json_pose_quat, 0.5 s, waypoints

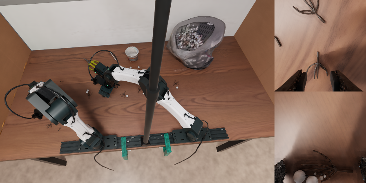R 338 210 14, 14 30 -94, 91 -41 0, 83. L 180 478 53, -7 13 -99, 91 42 -1, 27. Camera -199 43 879, 51 -3 -86, -8 -100 -2
{"right": {"position": [0.338, 0.210, 0.014], "rotation": [0.089, -0.828, -0.535, -0.142], "gripper": 0.083}, "left": {"position": [0.180, 0.478, 0.053], "rotation": [0.064, -0.537, -0.841, -0.035], "gripper": 0.027}}

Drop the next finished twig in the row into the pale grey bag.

{"right": {"position": [0.337, 0.208, 0.011], "rotation": [0.087, -0.830, -0.534, -0.139], "gripper": 0.077}}
